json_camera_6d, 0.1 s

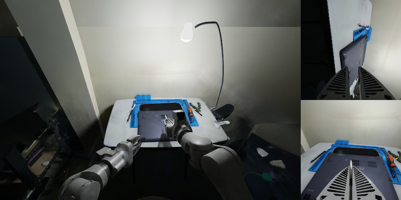R 100 119 707, -17 -12 98, 98 -11 15, 4. L -57 209 632, 40 -12 91, -2 -99 -12, 29. Base. Camera 624, 0 -81 -58
{"right": {"position": [0.100, 0.119, 0.707], "rotation": [-0.087, -0.987, -0.138, 0.982, -0.108, 0.153], "gripper": 0.004}, "left": {"position": [-0.057, 0.209, 0.632], "rotation": [-0.915, -0.030, 0.402, -0.021, -0.992, -0.121], "gripper": 0.029}, "base": [0.000, 0.000, 0.000]}

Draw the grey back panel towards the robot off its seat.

{"right": {"position": [0.089, 0.118, 0.710], "rotation": [-0.092, -0.986, -0.138, 0.980, -0.114, 0.163], "gripper": 0.000}, "left": {"position": [-0.069, 0.208, 0.630], "rotation": [-0.923, -0.030, 0.383, -0.017, -0.993, -0.120], "gripper": 0.030}, "base": [0.000, 0.000, 0.000]}
